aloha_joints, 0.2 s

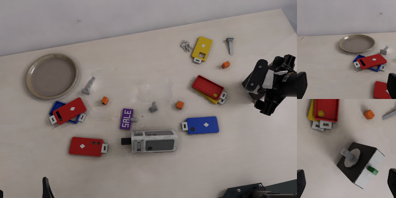R joints -20 79 -57 -1 48 -67, 316 -377 191, 41 -10 -91, 73 -55 39, 99. L joints 6 1 1 -9 18 14, 179 316 192, 97 8 -23, 5 -99 -10, 100. Camera 116 11 764, 37 -8 -92, -21 -98 0
[0.100, 0.025, 0.022, -0.152, 0.312, 0.247, 1.00, -0.355, 1.379, -0.991, -0.024, 0.842, -1.163, 0.99]

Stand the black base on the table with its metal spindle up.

[0.100, 0.025, 0.022, -0.152, 0.312, 0.247, 1.00, -0.261, 1.340, -0.873, -0.192, 0.787, -1.158, 1.00]
